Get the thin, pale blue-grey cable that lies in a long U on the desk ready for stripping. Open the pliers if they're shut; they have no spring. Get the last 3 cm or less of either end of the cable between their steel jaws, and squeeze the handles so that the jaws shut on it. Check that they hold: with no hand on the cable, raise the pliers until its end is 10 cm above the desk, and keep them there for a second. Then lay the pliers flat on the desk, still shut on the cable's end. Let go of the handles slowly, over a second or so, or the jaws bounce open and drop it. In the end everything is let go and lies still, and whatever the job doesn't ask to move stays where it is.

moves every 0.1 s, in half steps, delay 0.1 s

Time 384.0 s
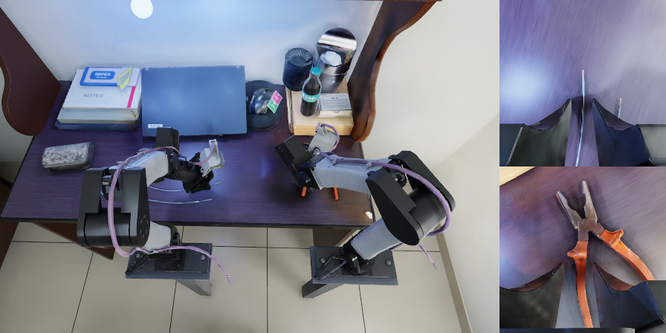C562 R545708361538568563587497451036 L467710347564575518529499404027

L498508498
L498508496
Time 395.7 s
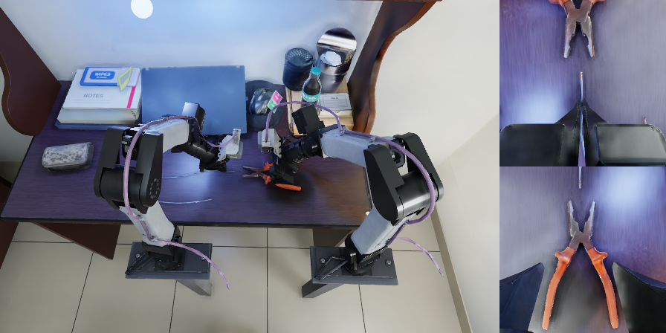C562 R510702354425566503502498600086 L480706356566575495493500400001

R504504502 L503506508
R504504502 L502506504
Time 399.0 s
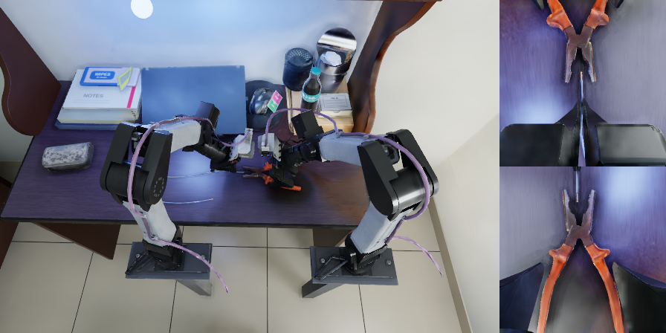C562 R511708354427568505504497600086 L488707356566575493492497400001

hold
R496500500500500502493
R494500502500500502493
R496500500500500500484
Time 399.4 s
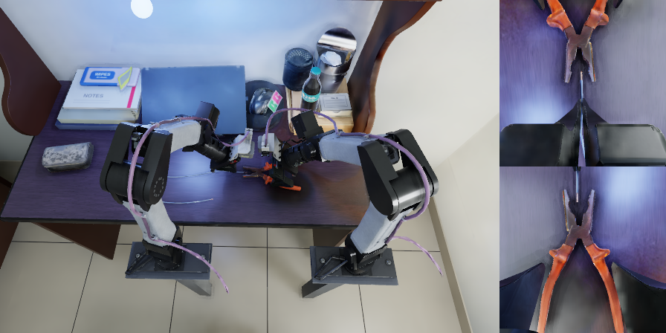C562 R511708354427568505504497600082 L488707356566575493492497400001

R496498500500500500488
R496498498498498502483
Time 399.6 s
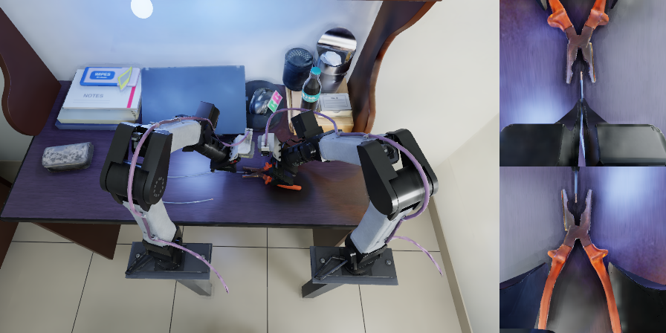C562 R511708355427568505504497600072 L488707356566575493492497400001

R496498498498498500489
R496498498500498500493
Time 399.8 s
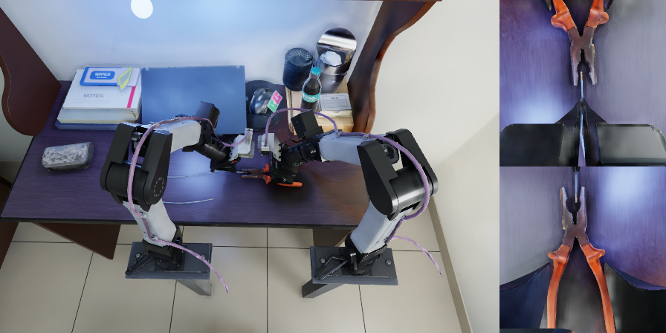C562 R511708355427568505504497600065 L488707356566575493492497400001

R496500500
R496500500
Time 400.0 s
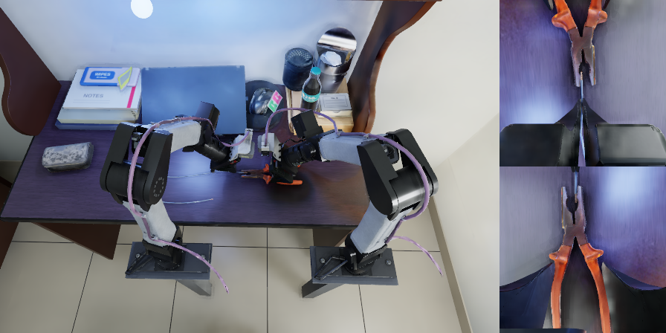C562 R511708355427568505504497600059 L488707356566575493492497400001

hold
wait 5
L500498496502494500499
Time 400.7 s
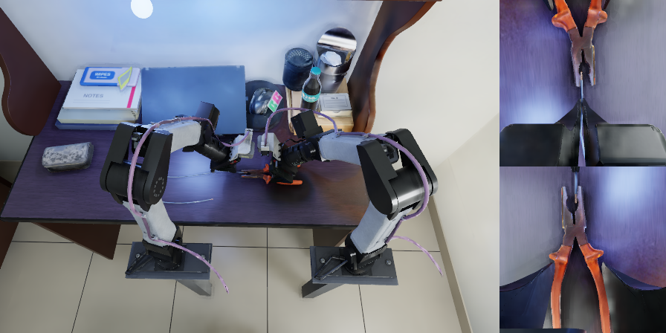C562 R511708355427568505504498600059 L488707356566575493492497400001

L501498490502488500499
L499498484500484500499
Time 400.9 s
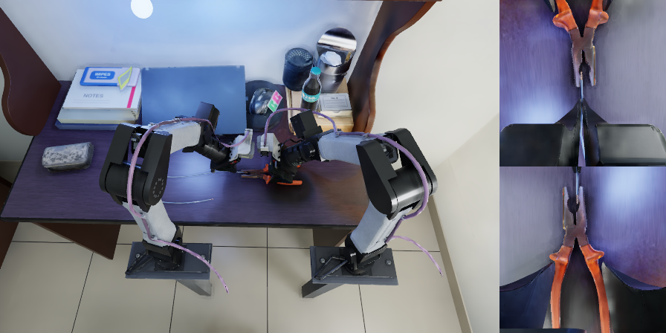C562 R510708354427568504504498600059 L488707356567574495493499400001

L497500486496488502499
L495506488492492503499
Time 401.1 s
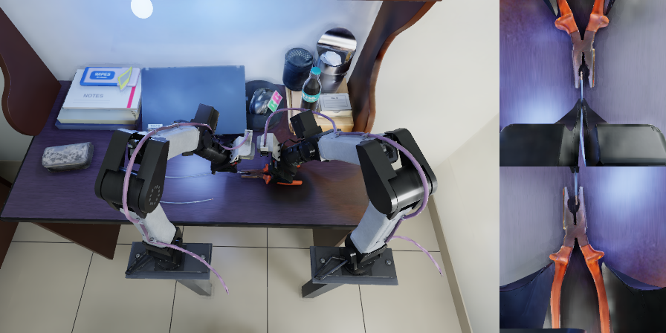C562 R510708354427568504504498600059 L488706355567574498497501400001

L496508494494496504499
L496508494496498504499
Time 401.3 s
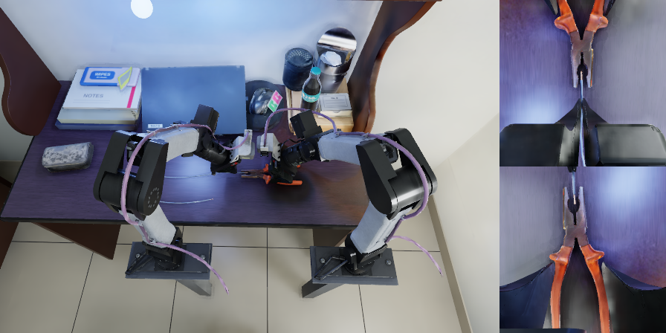C562 R510708354427568504504498600059 L488706355567574499499500400001

L496508494
L496506494
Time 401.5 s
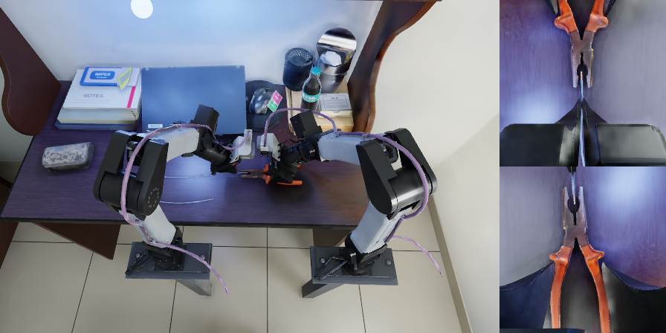C562 R510708354427568504504498600059 L488706355567574499499499400001

L496506494
L498506496
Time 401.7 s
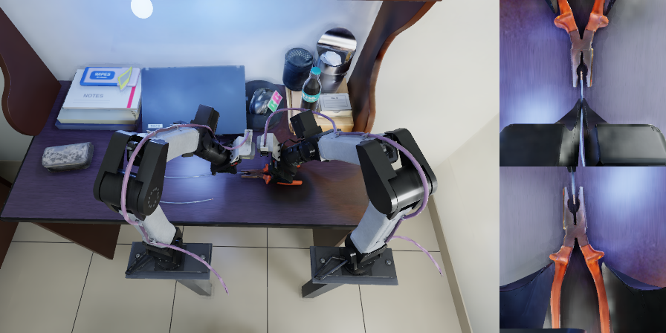C562 R510708354427568504504498600059 L488706355567575499499499400001

L498504496
L498504496
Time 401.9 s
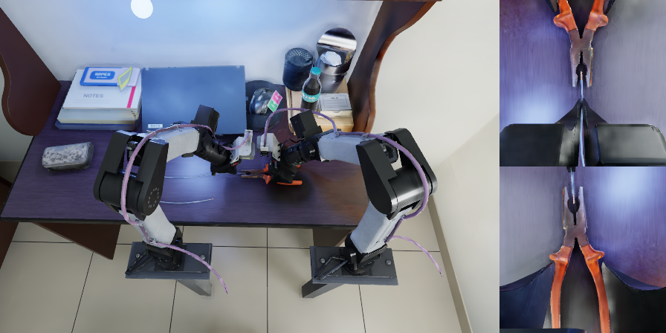C562 R510708354427568504504498600059 L488707355566575499499499400001

L498504498
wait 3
R500498500500500502460
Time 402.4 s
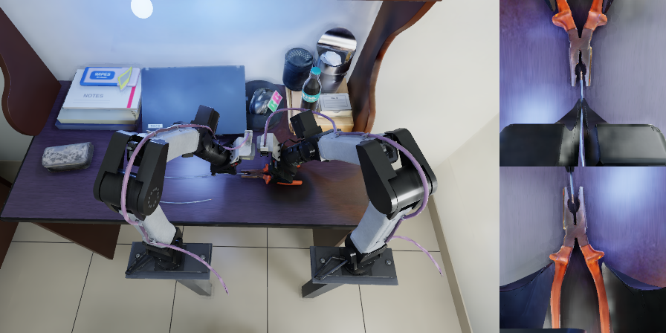C562 R510708354427568504504498600059 L488707354566575498499499400001

R500498500500500502460
R502500500500502500460 L504500496
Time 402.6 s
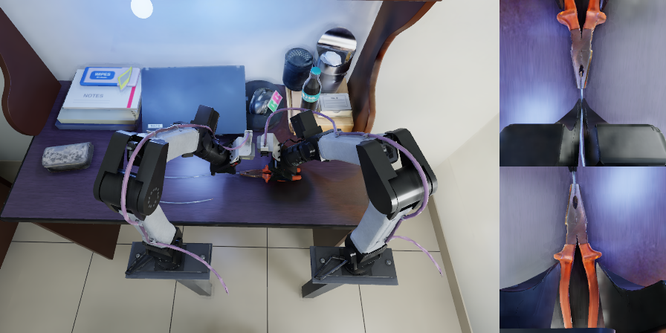C562 R510708354427568504503497600045 L487707355565576500500500400001

R502500500498502500460 L506500494
R502500500498502500460 L506498494
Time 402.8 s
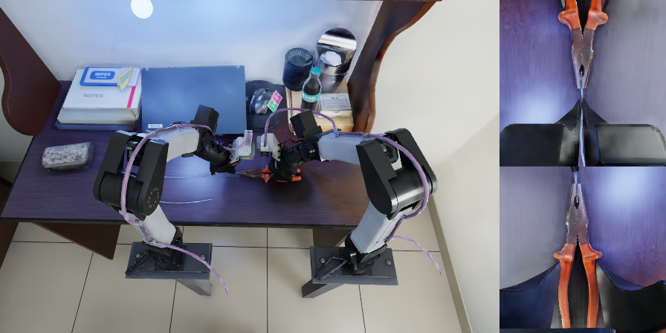C562 R510708354426568504503497600045 L487707355565576500500500400001

L506498494
L506498494
L506498494
L506498494
L506498496
L506498496
L506498496
L506498496
L506498496498500496540
L506498496498500496540
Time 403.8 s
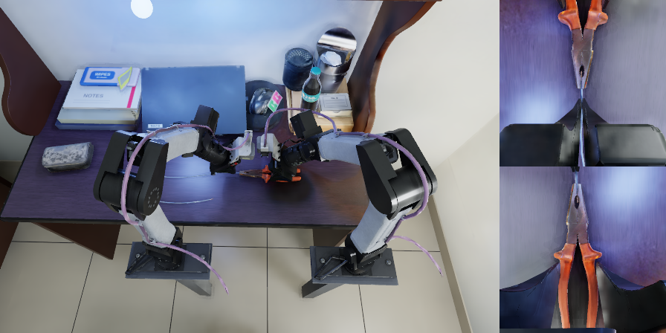C562 R510708354426568504503497600045 L487707355565576499500499400007

L498492500500500498540
L485488509504498504540
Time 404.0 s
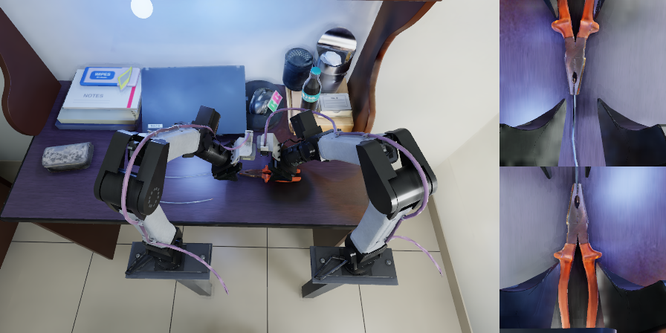C562 R510708354426568504504498600045 L489706353568573496498496400043

R500490500 L471462514506498506540
R498480500 L464432523512498505522
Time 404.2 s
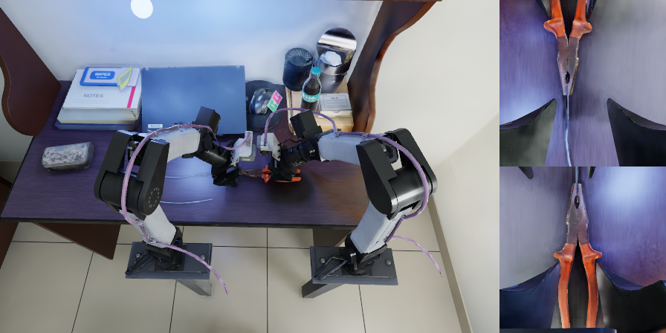C562 R510708354426568504504498600045 L489707350567573492498491400073

R498476502 L469424544522498502505
R490444505 L464396557532498500500
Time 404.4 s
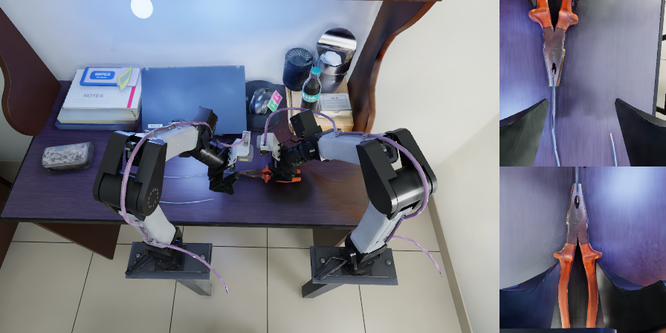C562 R510708354427568503504500600045 L486704348566574488499485401086

R481412509506500502490 L450380548528500502500
R463376515512498505490 L442368548528500502500
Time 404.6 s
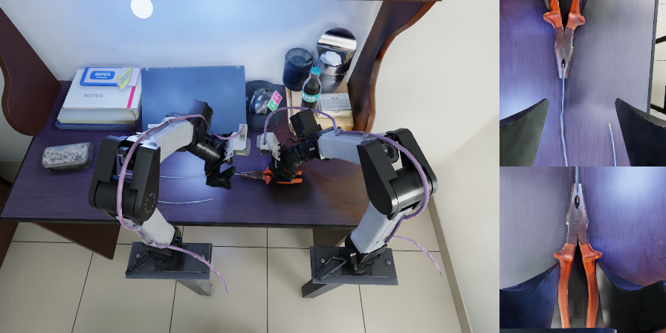C562 R511707352429570500505505600045 L484697348567574488500485401086

R446348528520496507490 L444368554534502501500
R442352528521496510490 L448396546534504501500
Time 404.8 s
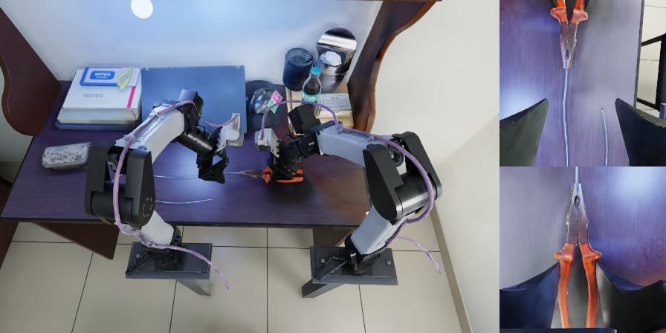C562 R509700352430571499505506600045 L480687349567573489501484401086

R448370524519498509490 L453418541532504502500
R467412516516500507490 L465448534528504504500
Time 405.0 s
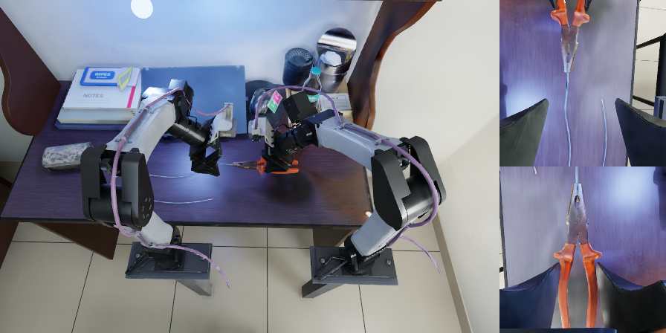C562 R505690353428570501504504600045 L477680351568572491501486401086

R481442511514500505490 L476466532528504506500
R489456509512498505490 L480478527523504508500
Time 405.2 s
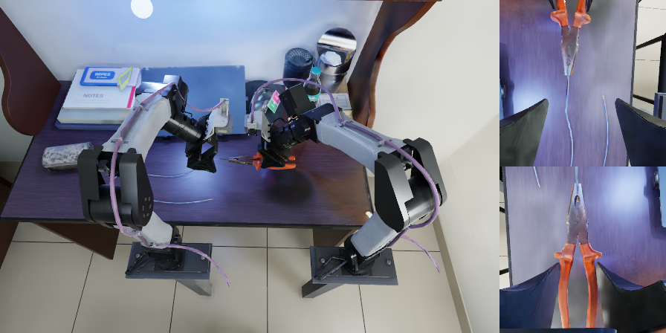C562 R503686354428570501505503600045 L476677352569572492500489401086

R489458509514496505490 L480478525521502508500
R487456511516496507490 L480478525520500507500
